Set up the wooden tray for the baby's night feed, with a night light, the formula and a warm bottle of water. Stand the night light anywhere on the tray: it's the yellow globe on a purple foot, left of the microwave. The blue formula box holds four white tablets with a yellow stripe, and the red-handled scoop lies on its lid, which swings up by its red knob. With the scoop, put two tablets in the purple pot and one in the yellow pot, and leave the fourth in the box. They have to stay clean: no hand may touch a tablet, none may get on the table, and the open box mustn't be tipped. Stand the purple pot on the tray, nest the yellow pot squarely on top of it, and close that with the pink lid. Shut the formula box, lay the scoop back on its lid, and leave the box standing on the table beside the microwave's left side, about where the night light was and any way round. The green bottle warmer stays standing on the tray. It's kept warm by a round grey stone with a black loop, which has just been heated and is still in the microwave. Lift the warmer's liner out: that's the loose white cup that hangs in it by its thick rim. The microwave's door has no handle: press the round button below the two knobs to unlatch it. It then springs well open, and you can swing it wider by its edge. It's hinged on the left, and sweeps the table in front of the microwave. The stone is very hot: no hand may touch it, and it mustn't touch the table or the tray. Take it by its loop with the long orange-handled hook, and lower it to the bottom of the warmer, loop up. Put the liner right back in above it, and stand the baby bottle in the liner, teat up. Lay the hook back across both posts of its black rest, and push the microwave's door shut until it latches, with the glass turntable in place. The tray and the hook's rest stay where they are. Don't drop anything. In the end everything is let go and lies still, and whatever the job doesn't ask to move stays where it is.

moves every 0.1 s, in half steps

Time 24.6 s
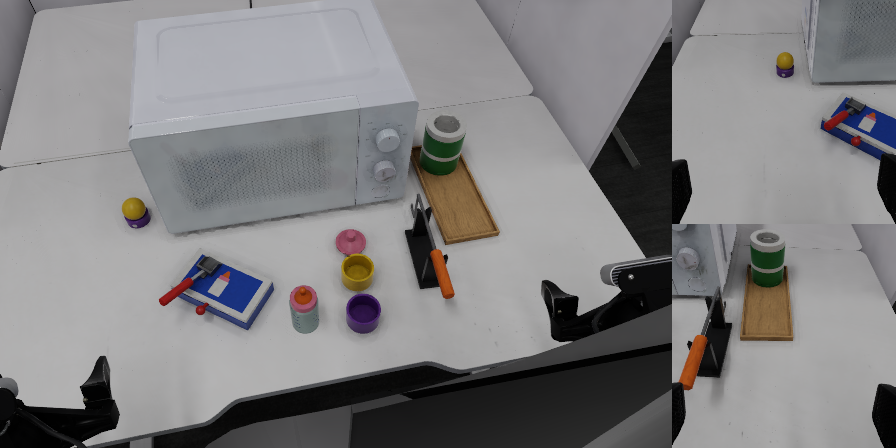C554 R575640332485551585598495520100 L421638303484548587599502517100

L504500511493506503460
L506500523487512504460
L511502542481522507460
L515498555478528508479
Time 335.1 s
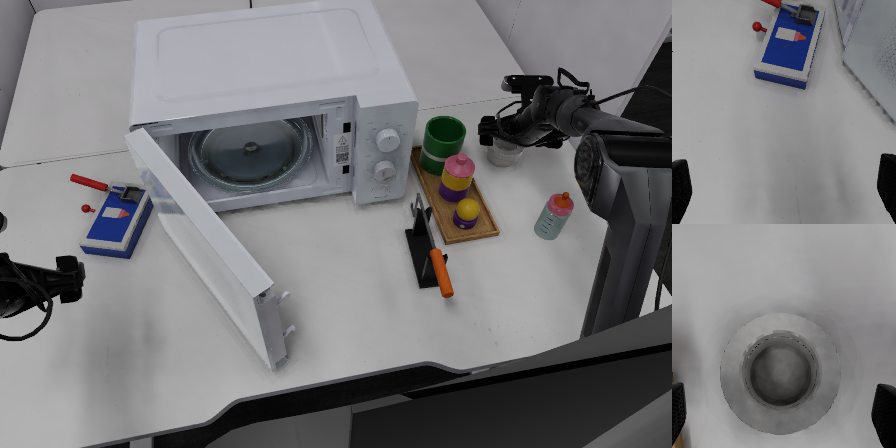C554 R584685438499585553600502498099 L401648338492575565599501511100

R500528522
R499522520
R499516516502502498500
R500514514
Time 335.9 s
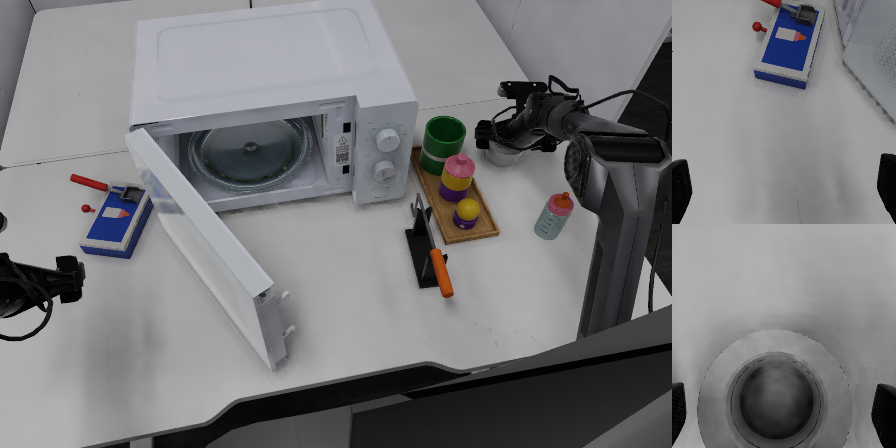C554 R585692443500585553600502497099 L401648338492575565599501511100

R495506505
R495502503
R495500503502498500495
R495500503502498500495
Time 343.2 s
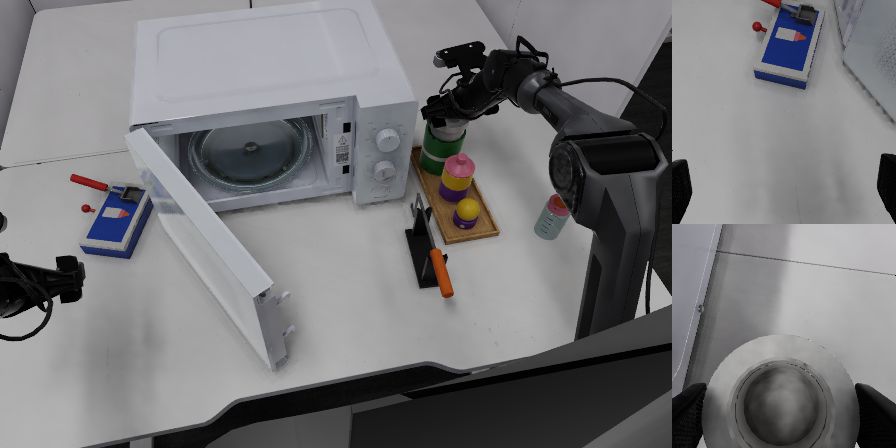C554 R550668438480584551593501536076 L401648338492575565599501511100

R500524500
R500522502
R500524500
R502526500
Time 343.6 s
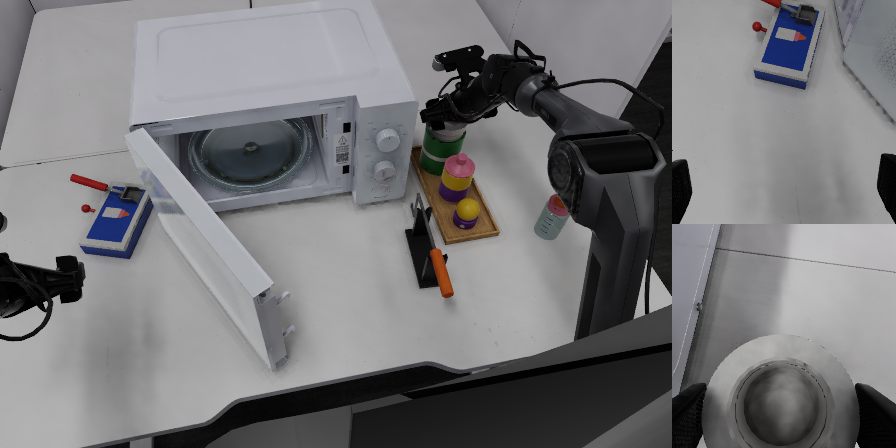C554 R550670438480583551593501536076 L401648338492575565599501511100

R502522500
R502522500
R502524500
R502522500
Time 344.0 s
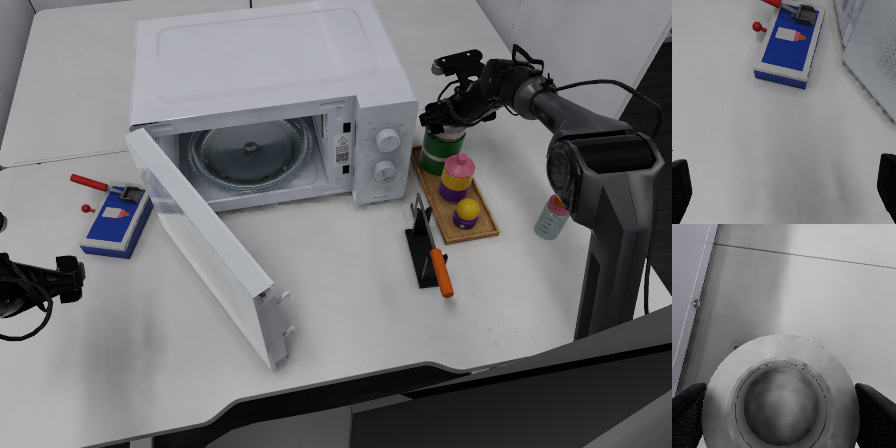C554 R550672438479583551593501536076 L401648338492575565599501511100

R502522500
R502522500
R502518500
R502514500
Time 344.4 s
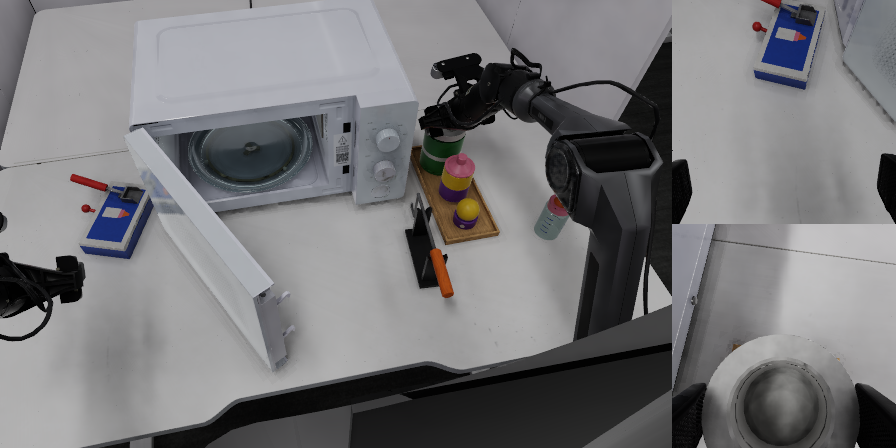C554 R550674438479584551593501536076 L401648338492575565599501511100

R502512500
R502510500
R502510500
R502510500
R502510500
R502510500
R502508500
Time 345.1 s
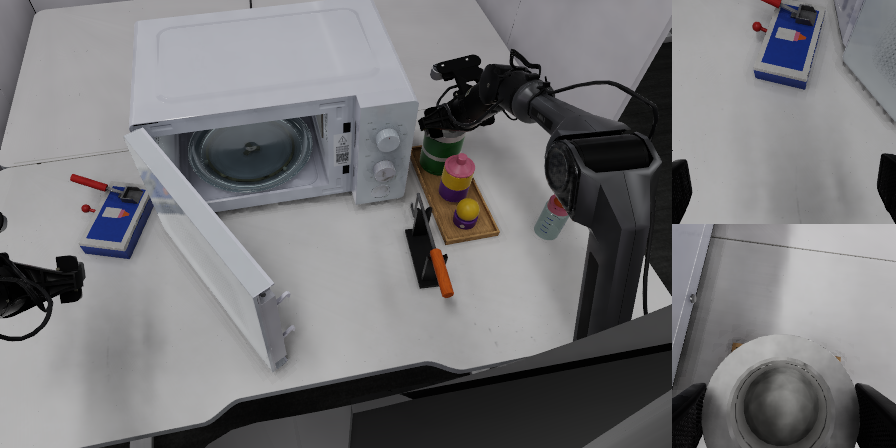C554 R550675438480584551593501536076 L401648338492575565599501511100

R502504500
R502504500
R502504500
R500504500
R500504500
hold
hold
R500504500
R500504500
hold
hold
R500500500
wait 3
R500500500500500500524
R500500500500500500524
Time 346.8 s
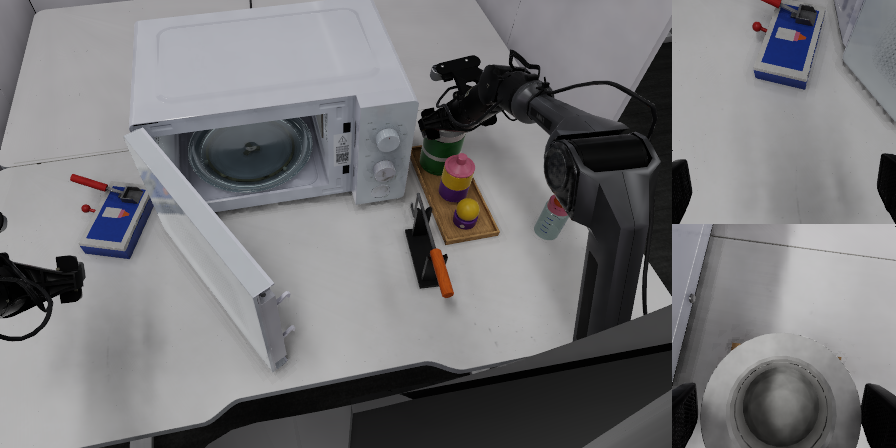C554 R550676438480584550593501536092 L401648338492575565599501511100

R500496500500500500513
R500492500
R500490500
R500490500
R500490500
R500490500
R500490500
R500492500
R500492500
R500492500
R500492500
R500492500
R500492500
R500494500
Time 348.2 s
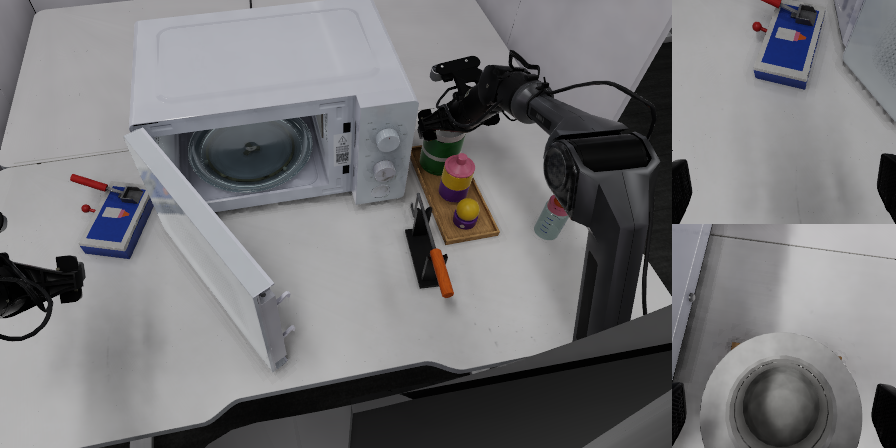C554 R550675438480584550593501536099 L401648338492575565599501511100

hold
hold
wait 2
R504486490
R507472481
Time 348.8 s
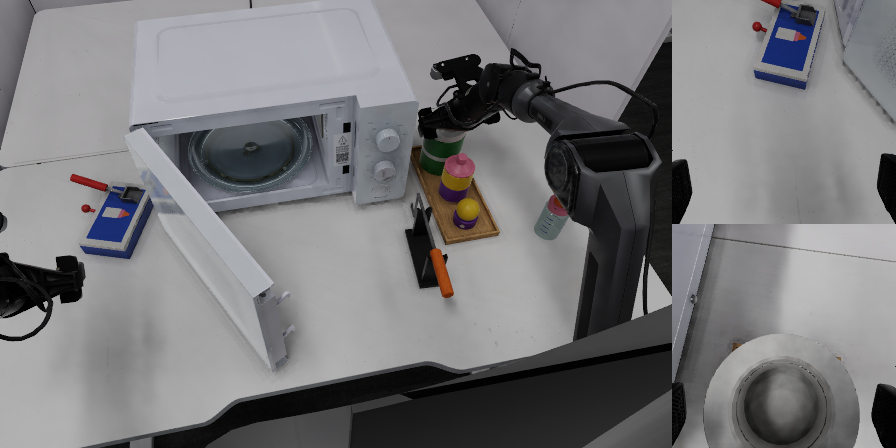C554 R550673437479584551593501536099 L401648338492575565599501511100

R518448456
R528436432498502500500
R546456423498506500495
R556480424498508500495
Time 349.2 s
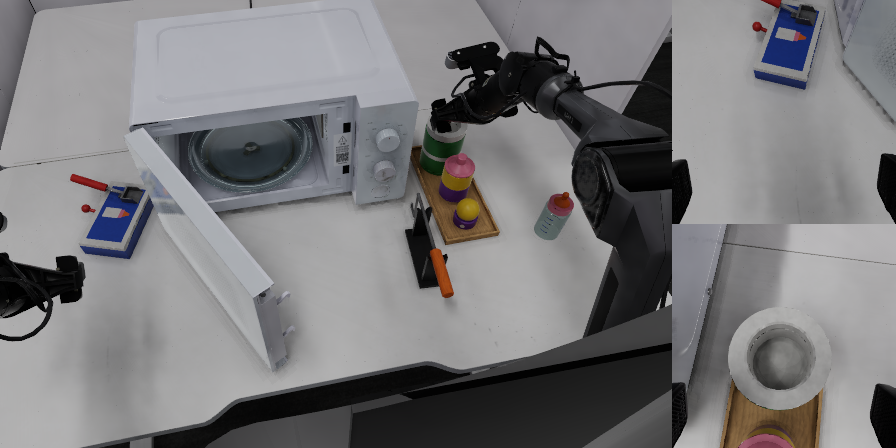C554 R554662428480583552594501535096 L401648338492575565599501511100

R561502427498510500494
R543510453498506500494
R542510457500508500494
R547508449502508500494
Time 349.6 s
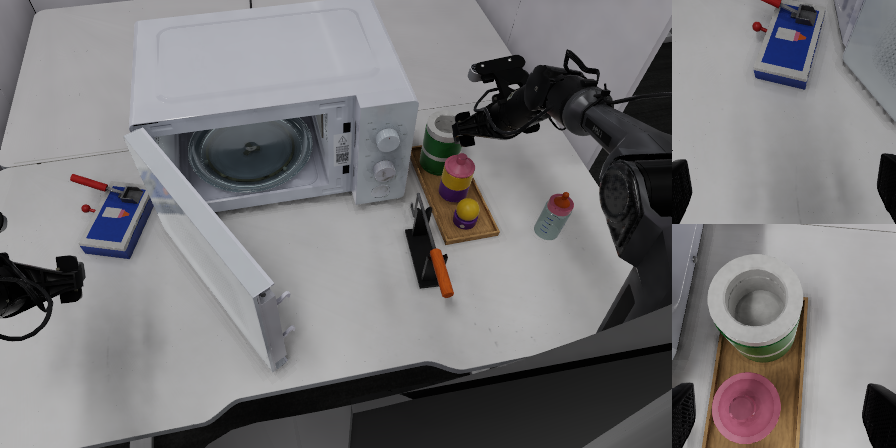C554 R561662419482583552595501531089 L401648338492575565599501511100

R559510439502510500494
R544510457502508500494
R544510457502508500494
R547510449502508500494
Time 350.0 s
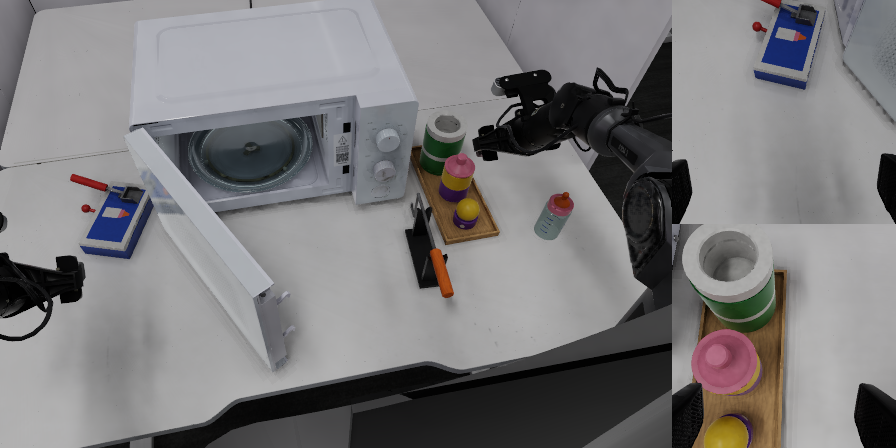C554 R570661410484583554597501526079 L401648338492575565599501511100

R557510439500510500494
R542510457500508500494
R544510455500508500500
R550512448500508500500
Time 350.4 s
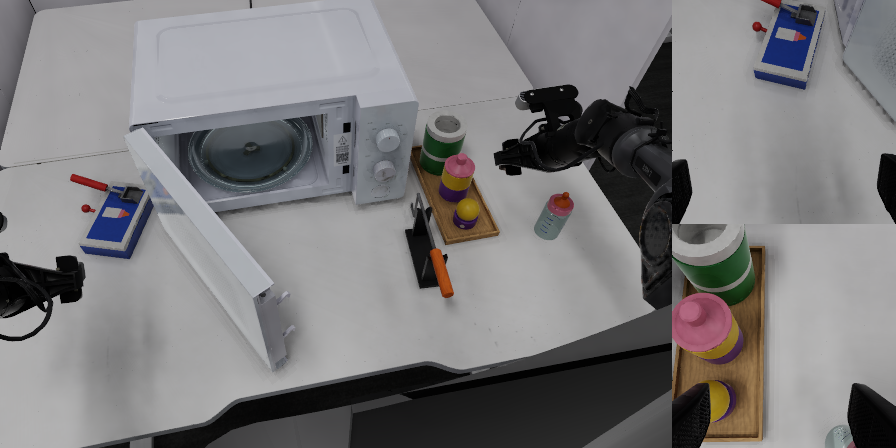C554 R578661402487582555598501522073 L401648338492575565599501511100

R560512437500510498500
R542512455500508498500
R541512452500508500500
R548512445502510500500
